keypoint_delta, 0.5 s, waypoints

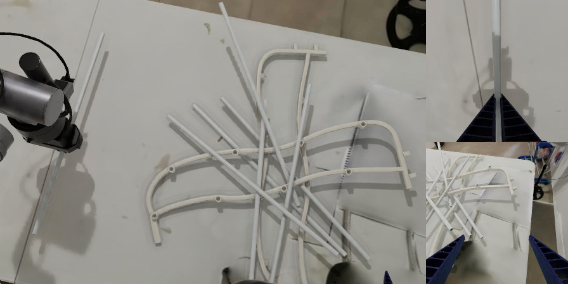R 380 1009 36, -4 56 83, 100 1 5, 103. L -327 1098 305, 0 100 -1, 97 0 -24, 9. Camera 1162, 0 96 28, 100 0 0

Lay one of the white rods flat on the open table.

L493545500491500503508500498
